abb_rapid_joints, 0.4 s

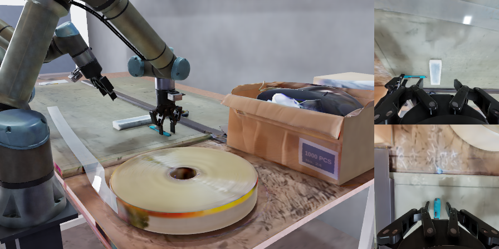R joints 104 -61 101 -130 -92 -75, 554 -6 20, 0 -3 -100, -100 1 0, 50. L joints 48 -111 147 -150 -71 -37, 413 198 142, 50 0 -87, 0 100 0, 88. Camera -106 -1026 422, 57 77 -30, 80 -60 0
T_ROB_R: MoveAbsJ [103.7,-61.3,101.5,-130.3,-91.8,-75.4], vmax, fine, tool0;
T_ROB_R: g_MoveTo 49.7;
T_ROB_L: MoveAbsJ [48.2,-111.1,147.0,-150.0,-70.8,-37.1], vmax, fine, tool0;
T_ROB_L: g_MoveTo 87.6;

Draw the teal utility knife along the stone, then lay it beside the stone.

T_ROB_R: MoveAbsJ [104.1,-67.6,96.5,-119.2,-91.8,-74.9], vmax, fine, tool0;
T_ROB_R: g_MoveTo 49.9;
T_ROB_L: g_MoveTo 87.4;
